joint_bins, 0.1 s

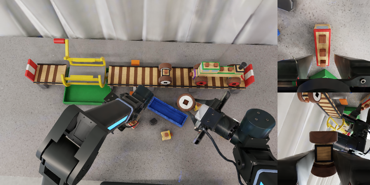R joints -5 76 21 26 -48 -45, 317 -146 252, 64 69 -34, -77 53 -36, 31. L joints -36 131 73 -31 -15 -83, 333 64 41, 16 19 -97, -74 67 1, 46. Camera 150 3 845, 33 1 -94, -1 -100 -1

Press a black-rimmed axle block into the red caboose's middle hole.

128 128 128 128 128 128 1 128 130 128 130 128 128 142
